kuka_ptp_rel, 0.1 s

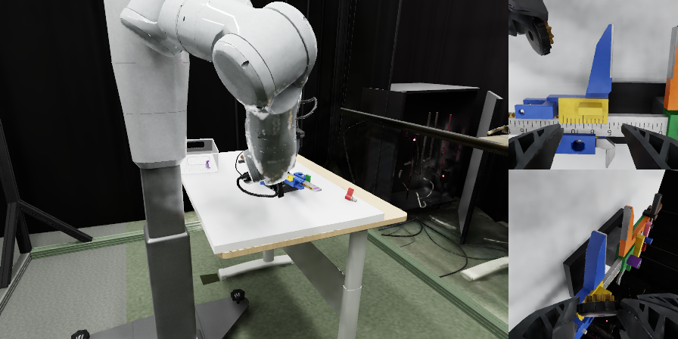R joints -35 -22 -23 -116 -63 8 -12, 302 -54 100, 40 80 -45, -12 54 83, 34. L joints -16 -78 41 -96 -10 -3 -54, 369 13 126, 2 2 -100, -20 98 1, 45. Camera -75 -883 422, 33 89 -32, 94 -35 0

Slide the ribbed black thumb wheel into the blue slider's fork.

R: PTP_REL {A1 1.30, A2 -0.28, A3 -0.74, A4 0.91, A5 -7.66, A6 1.09, A7 2.51}
R: GRIP(0.0)
L: GRIP(45.5)
